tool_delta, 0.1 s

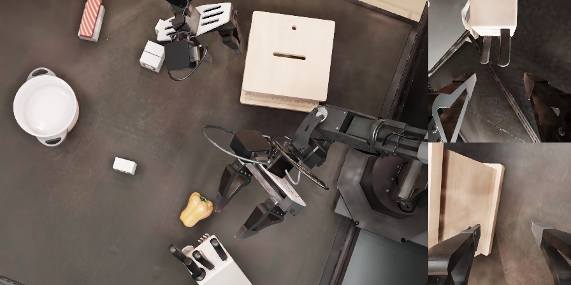R 17 1253 363, 51 78 -38, -85 52 -8, 59. L 26 1119 50, -69 27 -67, 48 -52 -70, 58. Camera 1303, 0 99 15, 100 0 0

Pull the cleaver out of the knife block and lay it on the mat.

R500500500500500500500 L497501505496501501500
